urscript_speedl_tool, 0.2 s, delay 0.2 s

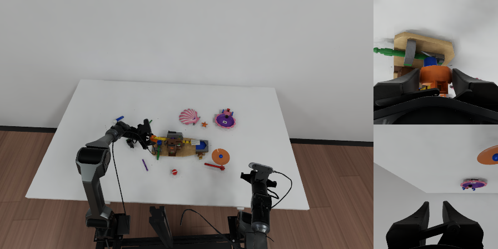R 342 878 359, 27 58 77, -95 6 29, 19. L -165 975 578, 56 79 24, -32 -7 95, 48. Camera 1053, 2 82 57, 100 -3 0

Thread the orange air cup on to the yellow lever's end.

speedl(in_tool([0.000, 0.000, 0.000, 0.00, 0.00, 0.00]), a=5) # right
rq_move(208) # right
speedl(in_tool([0.003, -0.001, -0.001, 0.00, 0.00, 0.00]), a=5) # left
rq_move(143) # left
